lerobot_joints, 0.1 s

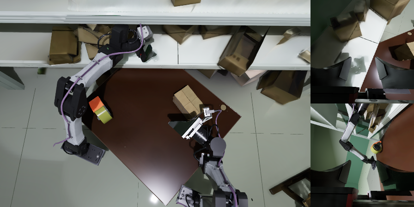R joints 19 86 26 68 -52 82, 254 -56 218, 31 95 8, 26 0 -97, 87. L joints -4 118 96 -4 34 18, 567 178 187, 69 -62 -37, -68 -73 -4, 81. Camera 73 -57 1039, 27 12 -96, 39 -92 0
{"right_j1.pos": 19.5, "right_j2.pos": 85.7, "right_j3.pos": 25.5, "right_j4.pos": 67.9, "right_j5.pos": -52.2, "right_j6.pos": 81.5, "right_grip.pos": 100, "left_j1.pos": -4.3, "left_j2.pos": 118.4, "left_j3.pos": 95.5, "left_j4.pos": -3.8, "left_j5.pos": 34.4, "left_j6.pos": 18.1, "left_grip.pos": 93}

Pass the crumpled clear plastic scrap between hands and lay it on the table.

{"right_j1.pos": 19.5, "right_j2.pos": 85.7, "right_j3.pos": 25.5, "right_j4.pos": 67.9, "right_j5.pos": -52.2, "right_j6.pos": 81.5, "right_grip.pos": 100, "left_j1.pos": -2.7, "left_j2.pos": 123.5, "left_j3.pos": 101.3, "left_j4.pos": -14.9, "left_j5.pos": 45.3, "left_j6.pos": 27.2, "left_grip.pos": 97}
